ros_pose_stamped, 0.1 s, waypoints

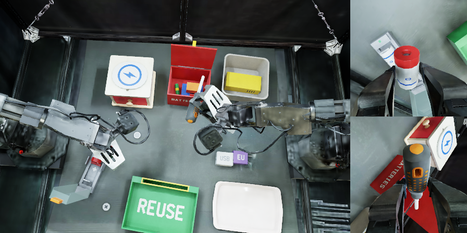R 85 -48 198, 31 61 -72, 43 59 68, 29. L -42 214 116, 1 3 -100, -74 -68 -3, 32. Camera -182 12 923, 30 0 -95, 4 -100 1
right_pose: {position: {x: 0.0847, y: -0.0481, z: 0.1983}, orientation: {x: 0.270, y: 0.888, z: 0.365, w: 0.066}}
right_gripper: {position: 0.0294}
left_pose: {position: {x: -0.0418, y: 0.2136, z: 0.1161}, orientation: {x: -0.915, y: 0.403, z: 0.002, w: 0.016}}
left_gripper: {position: 0.0322}

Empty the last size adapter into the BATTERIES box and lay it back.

right_pose: {position: {x: 0.0849, y: -0.0490, z: 0.1977}, orientation: {x: 0.269, y: 0.890, z: 0.363, w: 0.063}}
right_gripper: {position: 0.0156}
left_pose: {position: {x: -0.0102, y: 0.1749, z: 0.1261}, orientation: {x: -0.858, y: 0.511, z: -0.045, w: 0.008}}
left_gripper: {position: 0.0197}
